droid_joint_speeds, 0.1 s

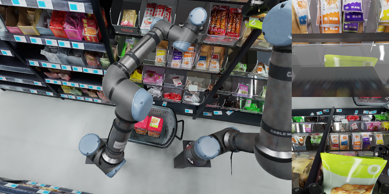R joints -68 -73 -53 -118 76 -153, 359 -380 1387, 48 -6 -88, 14 99 1, 77. L joints -126 -125 -53 -55 108 -202, 674 -237 1083, 65 -9 -75, 14 99 0, 75. Camera -171 -4 1775, 47 2 -88, 3 -100 -1

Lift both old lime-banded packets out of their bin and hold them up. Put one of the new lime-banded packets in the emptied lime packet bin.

[0.00, 0.00, 0.00, 0.00, 0.00, 0.00, 0.13, 0.01, 0.02, 0.02, -0.03, -0.02, 0.03, 0.00]
